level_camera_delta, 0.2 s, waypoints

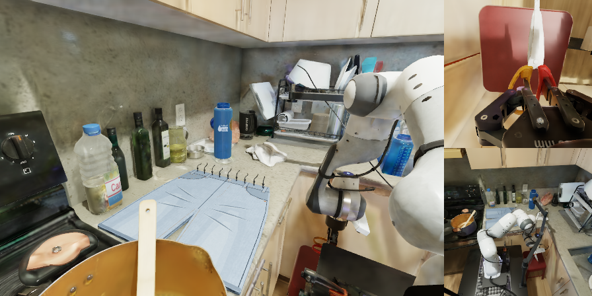R 464 700 710, 0 100 2, -42 1 -91, 27. Camera 432, 0 34 94, 100 -1 0

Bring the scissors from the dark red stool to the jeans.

R487393481498503500473
